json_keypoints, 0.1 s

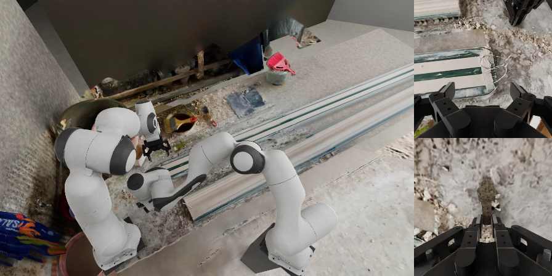R 184 276 27, 8 2 -100, -68 73 -4, 14. L 397 249 108, -42 -14 -90, -33 94 0, 85. Camera -185 -21 1215, 54 1 -84, 2 -100 0
{"right": {"points": [174.3, 273.3, 146.9, 195.5, 263.3, 28.0, 172.5, 288.3, 26.6]}, "left": {"points": [447.0, 266.4, 215.4, 379.7, 299.0, 107.9, 414.2, 199.9, 107.4]}}

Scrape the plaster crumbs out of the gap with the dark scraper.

{"right": {"points": [174.5, 290.6, 139.8, 186.1, 286.9, 19.9, 172.7, 302.3, 19.9]}, "left": {"points": [447.0, 266.3, 215.6, 379.7, 298.7, 108.0, 414.3, 199.6, 107.6]}}
